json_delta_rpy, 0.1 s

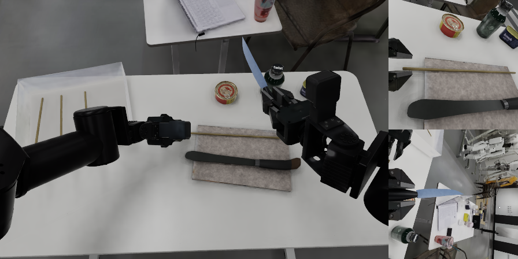R 511 -176 330, 86 32 -39, 35 -94 0, 20. L 579 25 61, 39 -56 -73, -88 2 -48, 19. Camera 145 -1 873, 47 -2 -88, -2 -100 0

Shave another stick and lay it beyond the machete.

{"right": {"grip": 0.00}, "left": {"position": {"x": -3.2, "y": 6.7, "z": 12.1}, "rotation": {"roll": -0.5, "pitch": 1.4, "yaw": 3.3}, "grip": 0.41}}
